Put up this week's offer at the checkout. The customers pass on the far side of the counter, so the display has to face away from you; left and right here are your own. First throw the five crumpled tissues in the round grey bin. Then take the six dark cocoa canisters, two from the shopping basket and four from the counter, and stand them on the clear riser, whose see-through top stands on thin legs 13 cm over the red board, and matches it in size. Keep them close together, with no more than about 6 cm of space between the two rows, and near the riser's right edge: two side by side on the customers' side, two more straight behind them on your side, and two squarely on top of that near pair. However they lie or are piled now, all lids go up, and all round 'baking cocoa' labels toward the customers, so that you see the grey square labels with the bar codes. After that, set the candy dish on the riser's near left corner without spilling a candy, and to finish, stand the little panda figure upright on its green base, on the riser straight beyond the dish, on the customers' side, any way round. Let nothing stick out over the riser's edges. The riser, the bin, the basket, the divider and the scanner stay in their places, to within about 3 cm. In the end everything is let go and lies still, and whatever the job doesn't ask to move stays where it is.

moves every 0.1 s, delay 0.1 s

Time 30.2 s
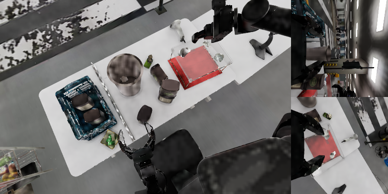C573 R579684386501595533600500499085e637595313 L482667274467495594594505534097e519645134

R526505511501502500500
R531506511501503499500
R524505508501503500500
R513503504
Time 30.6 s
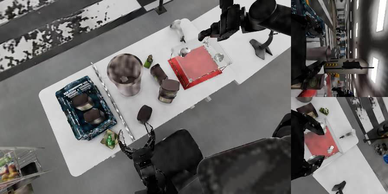C573 R588686390501594534600500496085e639595311 L482667274467495594594505534097e519645134

R508507504
R505510505
R506510505
R505508504
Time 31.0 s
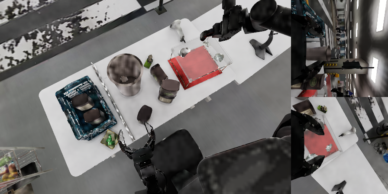C573 R590689391501594534600501495085e639596311 L482667274467495594594505534097e519645134

R504507503
R504507503
R503507503
R503507503
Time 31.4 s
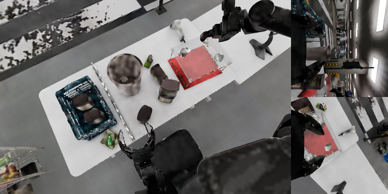C573 R591691392501594534600501496085e638596312 L482667274467495594594505534097e519645134

R503505503
R502501502
R501500501
hold
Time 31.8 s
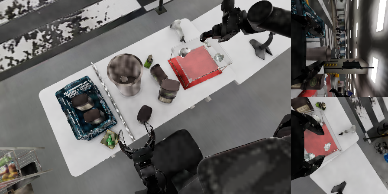C573 R592693393501594534600501495085e637597313 L482667274467495594594505534097e519645134

hold
R502499502500495499492
R502499503499489499492
R502497505498485499493
R503496507498483498500
R503495507497483498500
